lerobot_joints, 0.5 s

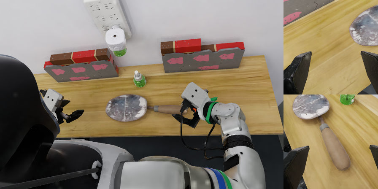R joints -10 -48 16 18 22 -2 54, 260 -159 79, 37 75 -55, 89 -46 -4, 80. L joints -15 82 -52 -16 -63 -1 5, 237 204 93, 66 -34 -67, -46 -89 0, 67. Camera -17 -189 717, 43 22 -88, 11 -97 -20
{"right_j1.pos": -10.4, "right_j2.pos": -47.6, "right_j3.pos": 16.2, "right_j4.pos": 17.9, "right_j5.pos": 22.3, "right_j6.pos": -2.4, "right_j7.pos": 54.3, "right_grip.pos": 100, "left_j1.pos": -14.9, "left_j2.pos": 82.3, "left_j3.pos": -52.4, "left_j4.pos": -15.6, "left_j5.pos": -62.6, "left_j6.pos": -1.3, "left_j7.pos": 4.5, "left_grip.pos": 84}

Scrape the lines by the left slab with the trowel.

{"right_j1.pos": -31.6, "right_j2.pos": -46.3, "right_j3.pos": 43.6, "right_j4.pos": 29.5, "right_j5.pos": 24.3, "right_j6.pos": -7.3, "right_j7.pos": 54.4, "right_grip.pos": 100, "left_j1.pos": -14.9, "left_j2.pos": 82.3, "left_j3.pos": -52.4, "left_j4.pos": -15.6, "left_j5.pos": -62.6, "left_j6.pos": -1.3, "left_j7.pos": 4.5, "left_grip.pos": 85}
